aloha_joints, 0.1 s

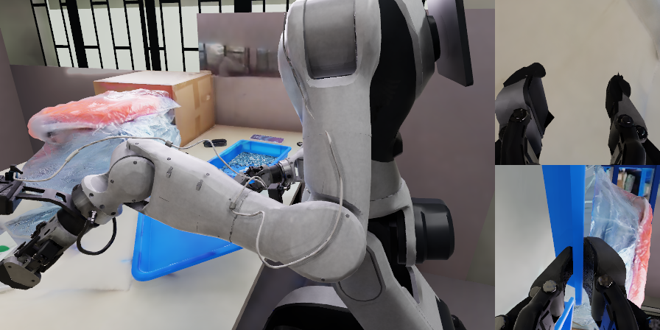R joints -90 -40 26 -108 -161 21 29, 284 -69 85, 80 57 -18, 15 11 98, 8. L joints 91 -66 -98 -112 73 38 -53, 441 491 177, 65 50 -57, 61 -79 0, 51. Camera -54 767 534, 31 -87 -39, -94 -34 0
[1.583, -1.148, -1.706, -1.947, 1.280, 0.669, -0.924, 0.42, -1.568, -0.699, 0.455, -1.878, -2.805, 0.365, 0.513, 0.07]

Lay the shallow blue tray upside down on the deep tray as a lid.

[1.583, -1.148, -1.706, -1.947, 1.280, 0.669, -0.924, 0.42, -1.588, -0.711, 0.456, -1.943, -2.713, 0.361, 0.517, 0.00]
